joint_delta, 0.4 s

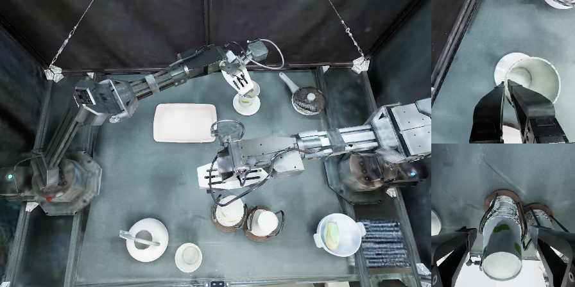R joints 6 14 -14 2 89 93, -63 -38 208, -2 1 -100, 8 -100 -1, 60. L joints 29 46 -40 -2 56 0, 301 -109 99, 20 -42 -88, -89 -46 3, 1. Camera -175 9 838, 34 -2 -94, -4 -100 1

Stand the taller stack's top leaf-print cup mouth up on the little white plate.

R509508477498523510501 L504504508496477503499
